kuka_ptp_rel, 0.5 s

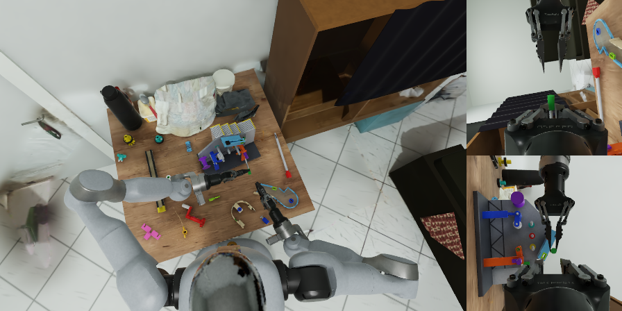R joints -81 22 -27 125 -46 -32 47, 344 -134 194, 89 44 13, -10 -9 99, 28. L joints -31 -52 116 -109 19 5 -43, 403 -97 209, 21 -97 -11, 12 13 -98, 11. Camera 78 -21 1264, 36 -2 -93, -8 -100 -1

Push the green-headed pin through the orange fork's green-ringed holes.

R: PTP_REL {A1 -3.56, A2 0.94, A3 4.10, A4 0.02, A5 -1.53, A6 1.14, A7 -1.23}
R: GRIP(28.5)
L: PTP_REL {A1 2.50, A2 -1.04, A3 -0.82, A4 1.69, A5 0.05, A6 -0.16, A7 -2.18}
L: GRIP(0.0)
